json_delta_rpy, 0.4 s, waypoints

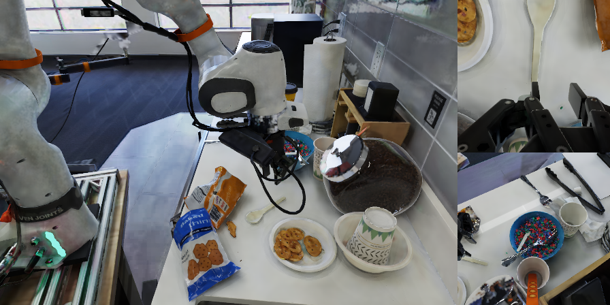R 510 20 90, 13 7 -99, -47 88 0, 38. Camera 295 -525 557, 15 82 -56, 98 -21 -4

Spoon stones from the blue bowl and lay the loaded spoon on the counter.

{"arm": {"position": {"x": -14.5, "y": -19.9, "z": -22.9}, "rotation": {"roll": -3.8, "pitch": 8.3, "yaw": -1.7}, "grip": 1.00}}
